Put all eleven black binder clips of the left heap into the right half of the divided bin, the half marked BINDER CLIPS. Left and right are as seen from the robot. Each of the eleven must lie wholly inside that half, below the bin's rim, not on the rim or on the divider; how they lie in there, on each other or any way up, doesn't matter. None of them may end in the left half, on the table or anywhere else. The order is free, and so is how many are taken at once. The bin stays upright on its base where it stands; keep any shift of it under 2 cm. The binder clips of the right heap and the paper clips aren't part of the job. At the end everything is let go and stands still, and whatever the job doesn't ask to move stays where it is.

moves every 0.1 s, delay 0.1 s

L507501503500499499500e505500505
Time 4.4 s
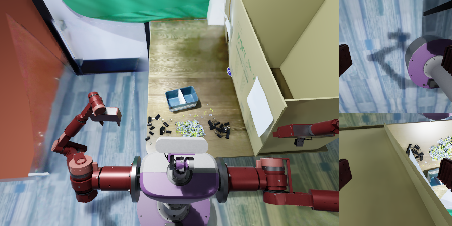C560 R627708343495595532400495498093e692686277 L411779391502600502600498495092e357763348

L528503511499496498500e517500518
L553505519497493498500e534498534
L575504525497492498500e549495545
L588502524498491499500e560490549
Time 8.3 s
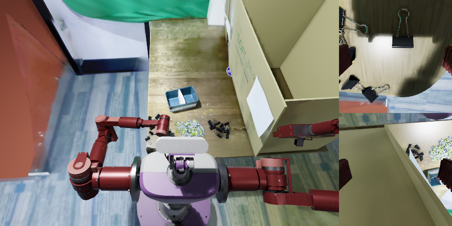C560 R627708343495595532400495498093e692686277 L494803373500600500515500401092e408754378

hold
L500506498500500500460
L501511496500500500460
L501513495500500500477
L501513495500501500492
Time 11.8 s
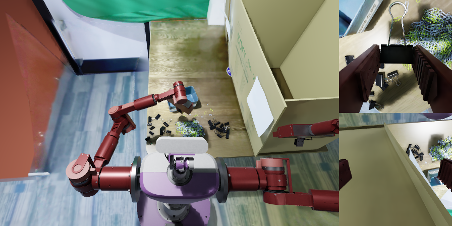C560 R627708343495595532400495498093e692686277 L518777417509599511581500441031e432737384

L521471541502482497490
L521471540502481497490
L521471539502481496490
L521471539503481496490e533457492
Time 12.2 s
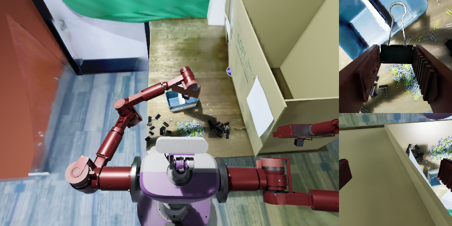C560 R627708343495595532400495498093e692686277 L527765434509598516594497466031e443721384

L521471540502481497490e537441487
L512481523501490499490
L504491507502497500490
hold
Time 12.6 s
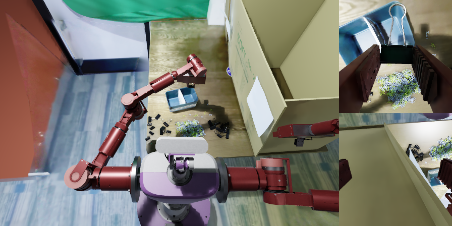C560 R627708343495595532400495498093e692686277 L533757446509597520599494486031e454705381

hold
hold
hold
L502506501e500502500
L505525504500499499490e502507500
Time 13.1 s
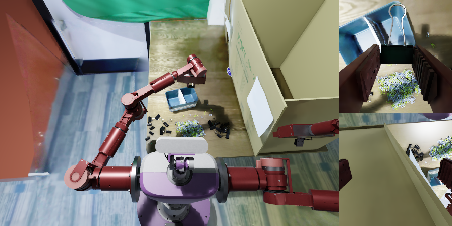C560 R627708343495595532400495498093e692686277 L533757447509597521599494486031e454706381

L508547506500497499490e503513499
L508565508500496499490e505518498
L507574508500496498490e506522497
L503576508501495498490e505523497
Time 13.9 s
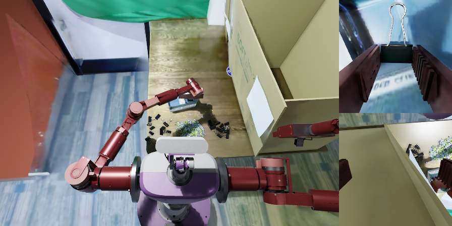C560 R627708343495595532400495498093e692686277 L537804452511597524599490495031e457719379

L500503499
hold
hold
hold
L500500500500499500514
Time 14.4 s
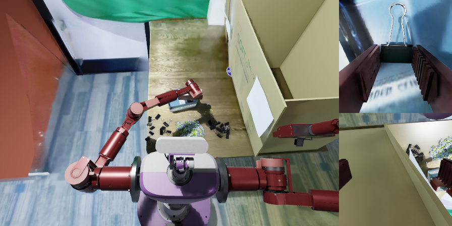C560 R627708343495595532400495498093e692686277 L537806452511597523599490496031e457720379

L500500500500499500507
hold
hold
hold
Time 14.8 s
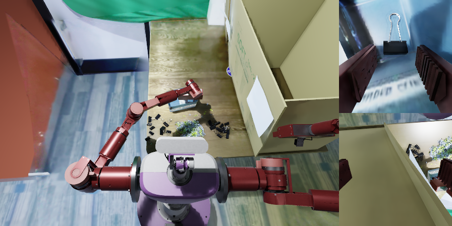C560 R627708343495595532400495498093e692686277 L537806452511597524599490496038e457719379

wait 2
L500489500
L500478500
L500461500
L499449499
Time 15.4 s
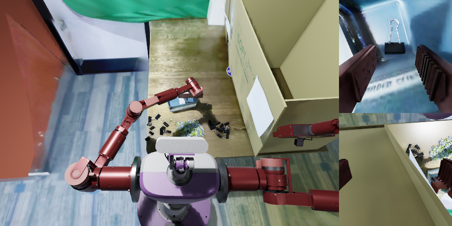C560 R627708343495595532400495498093e692686277 L537800452510597524599490496038e456716380

L486450494497492499519
L473456488493485499519
L465461485493483499506
L463463483493483498500
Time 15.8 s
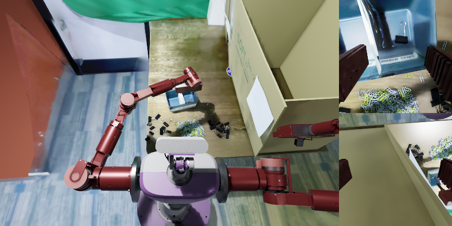C560 R627708343495595532400495498093e692686277 L529781448508598519599489512057e447704383

L461464483493484498500
L461464483494485499500
L478479491497492500500
L494494499
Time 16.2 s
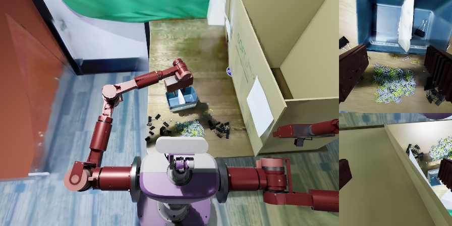C560 R627708343495595532400495498093e692686277 L514766441507599512593490535057e431694387

hold
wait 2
L495504499499498499500e494502501
L482516497496492498500e480508504
L466530493494485498500e464516506
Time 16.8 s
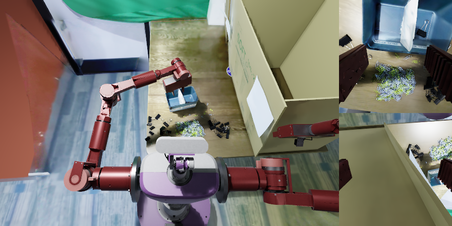C560 R627708343495595532400495498093e692686277 L512767440507599510592489539057e427694387

L454541486491480498500e451522506
L447547478489477498500e443525503
L446548472489476498500e440526498
L452543469490478498500e445525494
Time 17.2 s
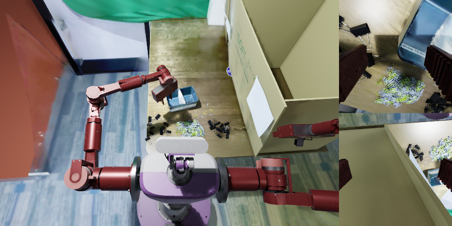C560 R627708343495595532400495498093e692686277 L493784433509600499575494566057e409703389

L462534472492482499500e456520493
L476521482495489500500e473513494
L491508493498497500500e490505498
L498501498
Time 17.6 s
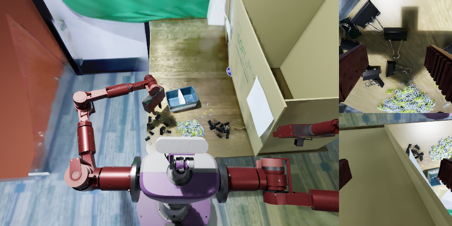C560 R627708343495595532400495498093e692686277 L479796424511599492558501581057e393710387

hold
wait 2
L501506500
L501512500
L500515499
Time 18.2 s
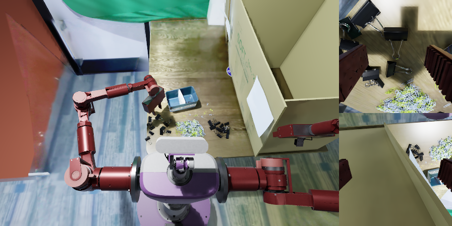C560 R627708343495595532400495498093e692686277 L479798424511599492559500581057e392711387

L500514499
L500514499
L501514499
L501514499
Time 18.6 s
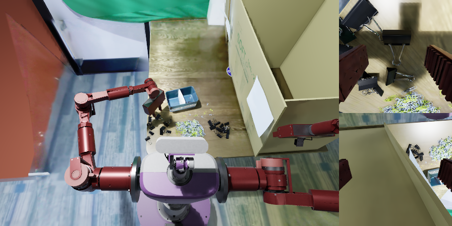C560 R627708343495595532400495498093e692686277 L480804423511599492559500581057e393714387

L500514500
L500514500500501500500
L500514500
L500512500
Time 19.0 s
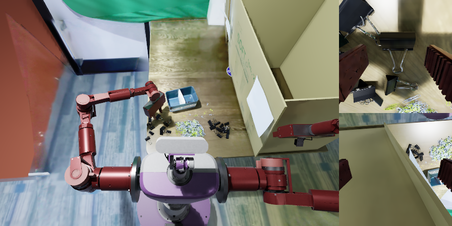C560 R627708343495595532400495498093e692686277 L480809423511599491560500580057e393716387

L500509500
L500506500
L500506500
L500505500
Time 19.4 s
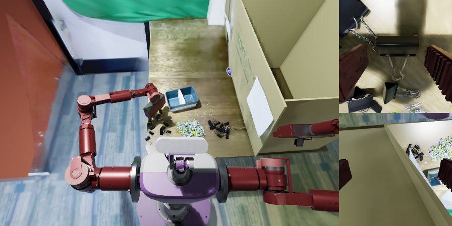C560 R627708343495595532400495498093e692686277 L480813423511599491560500580057e394718387

L500505500
L500503500500500500460
L500501500500500500460
L500500500500500500481
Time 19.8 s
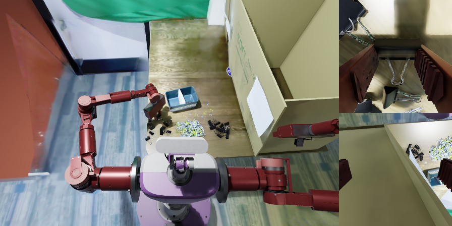C560 R627708343495595532400495498093e692686277 L480814423511599491560501580034e394719387

L500500500500500500487
L500500500500500500487
L500500500500500500487
L500496500
L500492500
L502485501
L503478502
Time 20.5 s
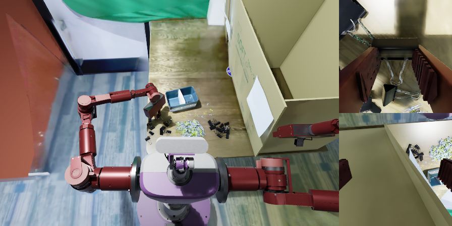C560 R627708343495595532400495498093e692686277 L480812423511599492560500580031e395718387

L509471508505507502490
L514467512510513504490
L520461516512515504490
L523457518512515504490
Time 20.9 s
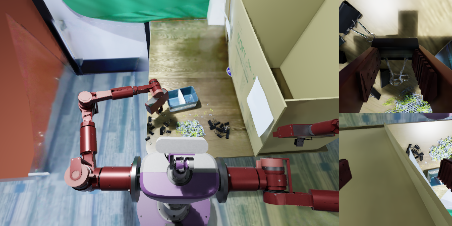C560 R627708343495595532400495498093e692686277 L484800427507600500569496572031e399710388

L529460522512515504490
L533465525511515505490
L535469527511515505490
L536471527512514504490
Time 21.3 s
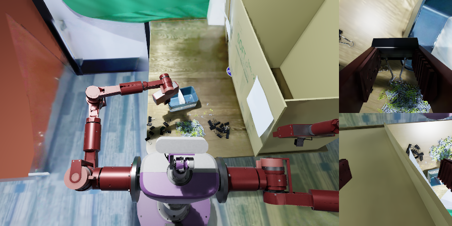C560 R627708343495595532400495498093e692686277 L497784436502599515584490553031e412700389

L537472527512514504490
L537471528512515504490
L537471528512515504490
L537471528512514505490
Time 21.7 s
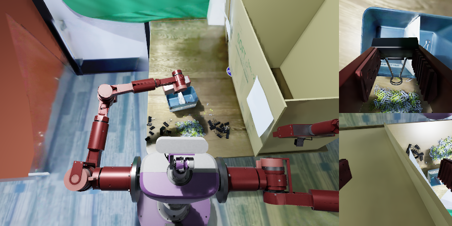C560 R627708343495595532400495498093e692686277 L512772448502595532594488531031e428694387

L537472527511514505490
L538472527511515504490
L522483516507508502490
L506495503
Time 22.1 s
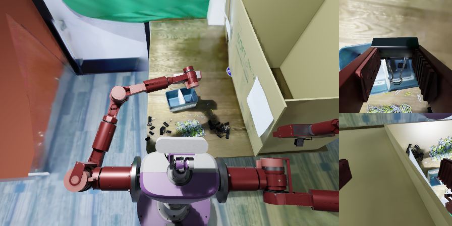C560 R627708343495595532400495498093e692686277 L527761459504589546599491509031e442692384

hold
hold
hold
L502514504499502501490e504509501
L507548510498507503490e513531501
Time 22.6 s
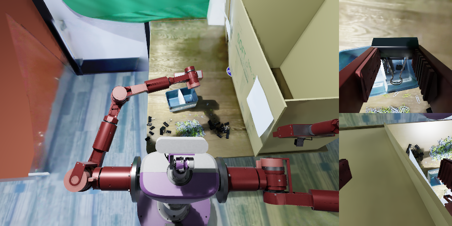C560 R627708343495595532400495498093e692686277 L528761460504588547599491508031e444694383

L512585513498511504490e522554499
L515602508498514505490e527565493
L513593501498514506490e527560488
L509563496499509504490e519540489
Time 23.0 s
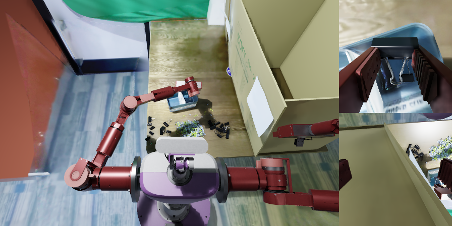C560 R627708343495595532400495498093e692686277 L532794465506590544600498491031e451712382

L504526497499503501490e507516495
L501506499
hold
hold
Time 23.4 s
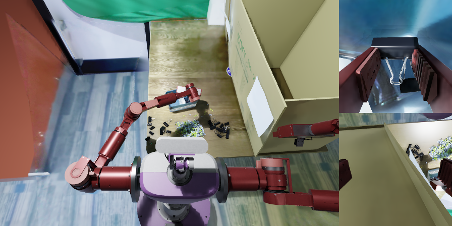C560 R627708343495595532400495498093e692686277 L534806464506590543599500485031e456720380

hold
hold
L500500500500500500514
L500500500500500500508
hold
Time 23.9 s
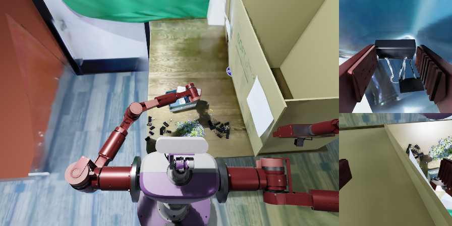C560 R627708343495595532400495498093e692686277 L534806464506590543599500485039e456720380

hold
hold
hold
hold
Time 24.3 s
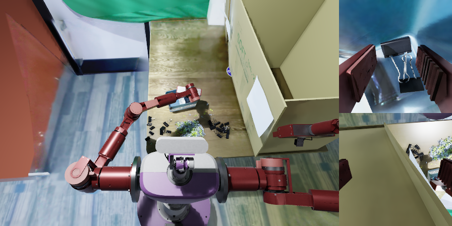C560 R627708343495595532400495498093e692686277 L534806464506590543599500485039e456720380

L500489500
L500477500
L499461499
L499450498
L490451487496507502518
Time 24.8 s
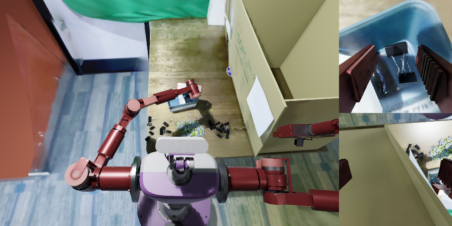C560 R627708343495595532400495498093e692686277 L533794464506590543599500485039e453714381

L482457474492514504518
L476462469490515505506
L475464467490515505500
L475465467494509503500
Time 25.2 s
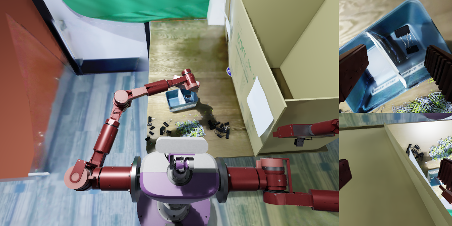C560 R627708343495595532400495498093e692686277 L526776453507595530594503466057e441701385

L475465467498503501500
L485479481
L495494496
hold
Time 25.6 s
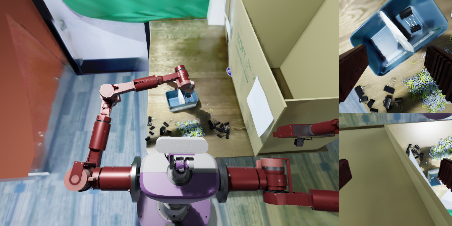C560 R627708343495595532400495498093e692686277 L518765443507596527592504461057e429694387

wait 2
L496509494498502501500e496504501
L483532479494508504500e484514504
L467556460490515507500e469526507
L456570444487519507500e459534506
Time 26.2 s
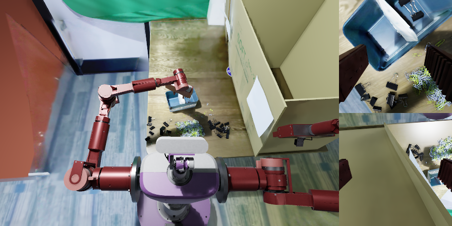C560 R627708343495595532400495498093e692686277 L513775436505598520588505453057e424698388

L454569436486520506500e457536503
L459556440488517505500e463532500
L473534458492511503500e476521499
L489513483496505501500e490508499
